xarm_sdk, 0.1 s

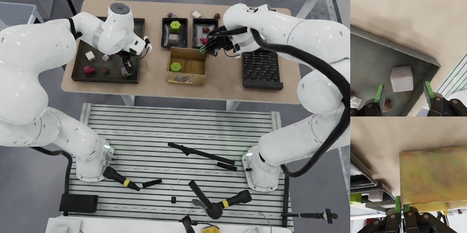R 471 -95 93, 5 64 -77, -100 8 0, 4. L 372 269 63, -7 12 -99, -89 -46 1, 64. Camera -203 7 988, 34 1 -94, 5 -100 0
right.set_servo_cartesian([470.5, -94.9, 92.6, -179.8, 40.0, -94.6])
right.set_gripper_position(37)
left.set_servo_cartesian([372.3, 268.9, 62.6, 179.3, 8.0, -63.0])
left.set_gripper_position(668)

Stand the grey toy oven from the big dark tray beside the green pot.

right.set_servo_cartesian([470.4, -94.8, 92.5, -179.9, 39.9, -94.6])
right.set_gripper_position(0)
left.set_servo_cartesian([371.5, 279.1, 57.8, 180.3, 8.3, -61.3])
left.set_gripper_position(670)
